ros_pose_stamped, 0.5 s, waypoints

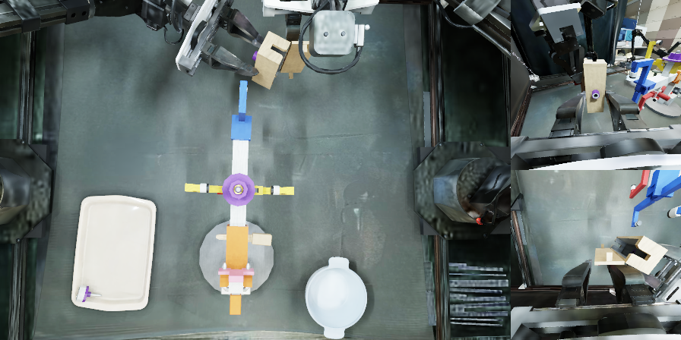R 232 -109 186, -30 -1 -95, -4 100 0, 27. L 216 -34 172, -46 -89 -1, -89 46 3, 37. Camera -3 -2 699, 7 -5 -100, 0 -100 5
right_pose: {position: {x: 0.2321, y: -0.1088, z: 0.1858}, orientation: {x: 0.021, y: -0.988, z: 0.002, w: 0.154}}
right_gripper: {position: 0.0270}
left_pose: {position: {x: 0.2155, y: -0.0338, z: 0.1716}, orientation: {x: 0.378, y: -0.603, z: 0.358, w: 0.605}}
left_gripper: {position: 0.0374}

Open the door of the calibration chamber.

right_pose: {position: {x: 0.2651, y: -0.1089, z: 0.2254}, orientation: {x: 0.016, y: -0.988, z: -0.002, w: 0.152}}
right_gripper: {position: 0.0277}
left_pose: {position: {x: 0.2157, y: -0.0276, z: 0.1709}, orientation: {x: 0.380, y: -0.603, z: 0.362, w: 0.601}}
left_gripper: {position: 0.0000}
